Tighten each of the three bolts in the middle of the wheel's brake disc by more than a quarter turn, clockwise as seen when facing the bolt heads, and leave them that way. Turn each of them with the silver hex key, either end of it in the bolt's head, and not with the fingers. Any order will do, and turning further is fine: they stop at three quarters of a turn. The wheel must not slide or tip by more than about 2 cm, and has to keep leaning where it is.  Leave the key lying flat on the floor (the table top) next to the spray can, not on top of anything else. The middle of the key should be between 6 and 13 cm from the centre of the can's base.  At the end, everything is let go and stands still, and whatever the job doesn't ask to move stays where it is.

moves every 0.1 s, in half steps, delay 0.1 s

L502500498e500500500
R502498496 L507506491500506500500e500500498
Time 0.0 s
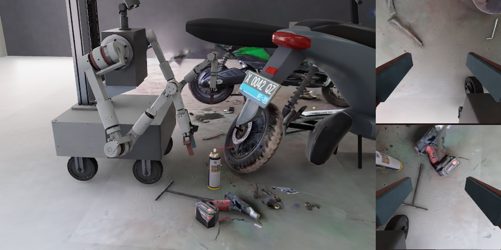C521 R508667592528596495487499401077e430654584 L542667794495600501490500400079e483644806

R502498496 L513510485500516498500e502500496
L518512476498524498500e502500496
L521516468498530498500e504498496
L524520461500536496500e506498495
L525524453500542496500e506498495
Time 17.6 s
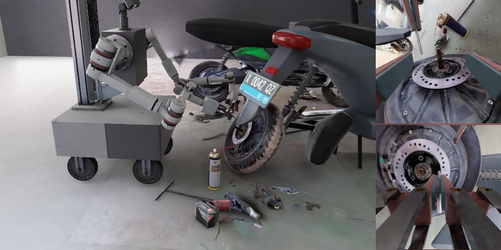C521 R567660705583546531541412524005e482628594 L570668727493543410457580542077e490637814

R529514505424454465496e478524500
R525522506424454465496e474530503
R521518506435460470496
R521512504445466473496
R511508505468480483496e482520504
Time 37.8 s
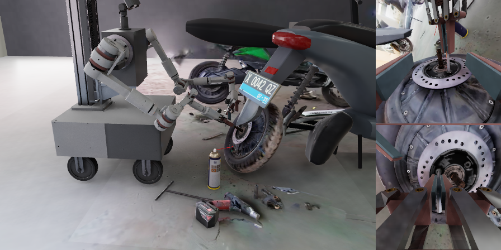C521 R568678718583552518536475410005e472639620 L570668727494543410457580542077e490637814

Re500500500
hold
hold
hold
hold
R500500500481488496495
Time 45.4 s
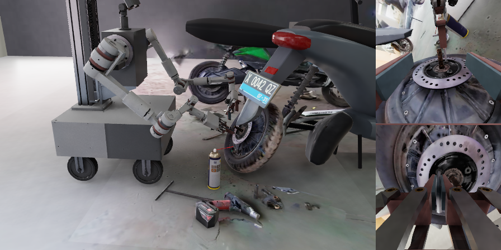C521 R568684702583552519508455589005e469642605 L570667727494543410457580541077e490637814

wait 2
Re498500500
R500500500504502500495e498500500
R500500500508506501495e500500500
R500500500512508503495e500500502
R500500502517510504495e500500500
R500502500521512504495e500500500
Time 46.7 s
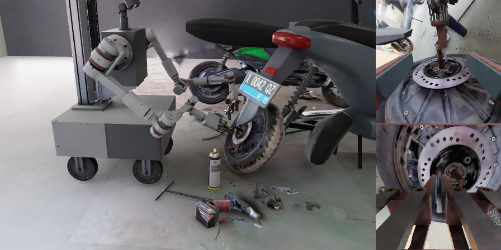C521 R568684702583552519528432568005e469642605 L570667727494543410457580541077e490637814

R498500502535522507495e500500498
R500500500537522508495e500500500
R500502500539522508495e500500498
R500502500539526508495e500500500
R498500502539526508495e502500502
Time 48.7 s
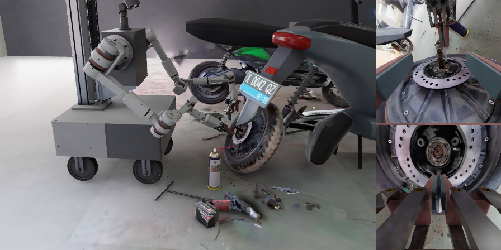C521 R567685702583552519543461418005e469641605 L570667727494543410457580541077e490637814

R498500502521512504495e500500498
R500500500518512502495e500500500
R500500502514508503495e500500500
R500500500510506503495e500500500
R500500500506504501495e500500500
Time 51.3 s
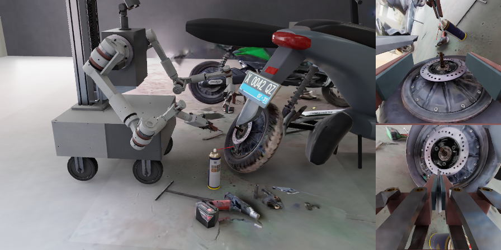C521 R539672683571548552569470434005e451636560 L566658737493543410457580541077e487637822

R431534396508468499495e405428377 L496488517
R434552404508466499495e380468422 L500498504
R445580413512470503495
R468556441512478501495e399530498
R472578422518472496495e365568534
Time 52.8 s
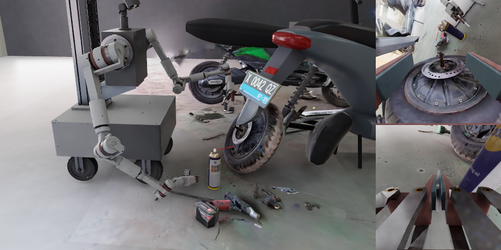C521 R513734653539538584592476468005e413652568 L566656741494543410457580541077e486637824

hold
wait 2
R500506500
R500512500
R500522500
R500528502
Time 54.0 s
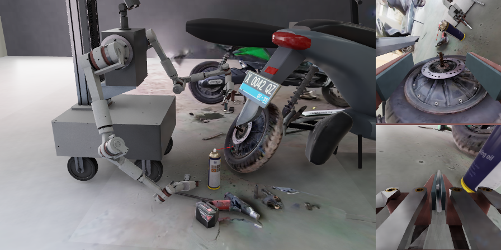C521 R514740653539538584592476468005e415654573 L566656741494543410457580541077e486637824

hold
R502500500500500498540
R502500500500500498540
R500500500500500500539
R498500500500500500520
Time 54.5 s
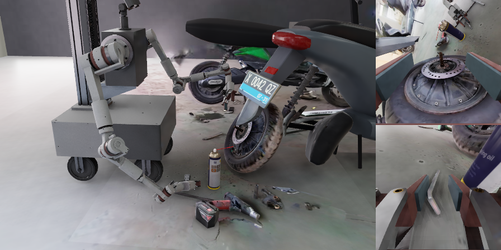C521 R514740653540538584591476468038e416654573 L566656741494543410457580541077e486637824

R500500500500500500507
hold
hold
hold
R500480498
R500462498
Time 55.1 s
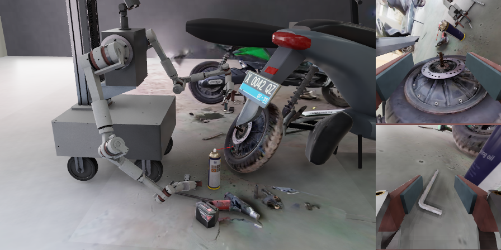C521 R514739653539538584592476468050e415653572 L566656741494543410457580541077e486637824

R497442492
R495430488
R490428481
R488428477
R490442477
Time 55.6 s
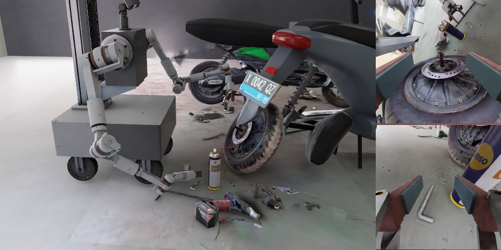C521 R513722651540537584591476467050e410648561 L566656741494543410457580541077e486637824

R490456479
R495478486e485492489
R500494496e492502505
hold
hold
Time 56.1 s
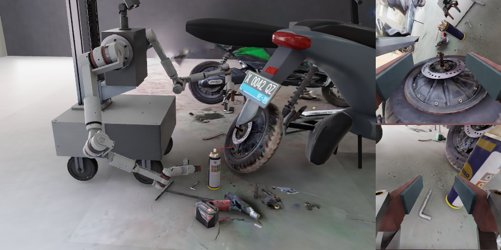C521 R512714647540537584591475468050e406644555 L566656741494543410457580541077e486637824

hold
hold
hold
hold
hold
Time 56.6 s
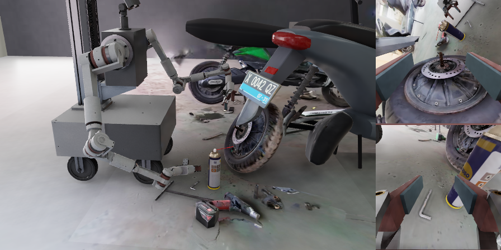C521 R512714648540537584591475468050e406644555 L566656741494543410457580541077e486637824

hold
hold
hold
hold
hold
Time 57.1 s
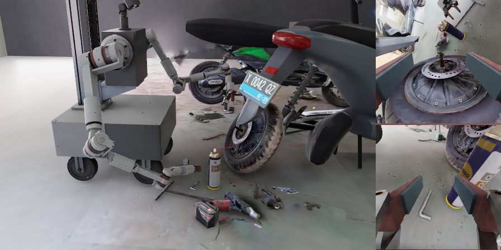C521 R512714648540537584591475468050e406644555 L566656741494543410457580541077e486637824

hold
hold
hold
hold
hold
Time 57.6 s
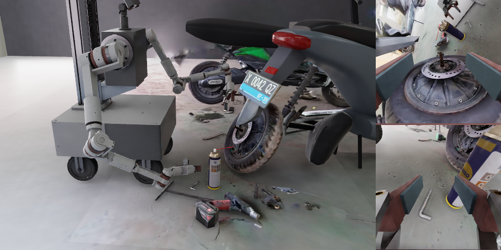C521 R512714648540537584591475468050e406644555 L566656741494543410457580541077e486637824

done
